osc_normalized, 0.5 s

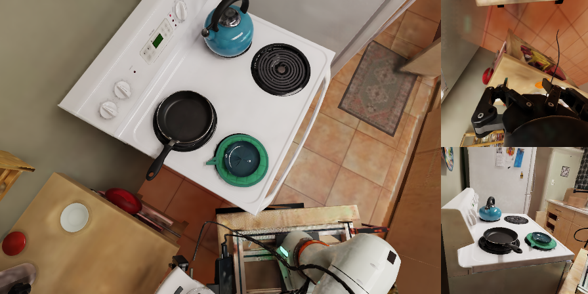R -7 449 107, -5 47 -88, -99 6 9, 89. Camera 225 300 749, 22 -2 -97, -6 -100 1

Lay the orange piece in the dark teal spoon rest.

[-0.271, 0.230, -0.017, 0.085, -0.050, 0.210, -0.99]
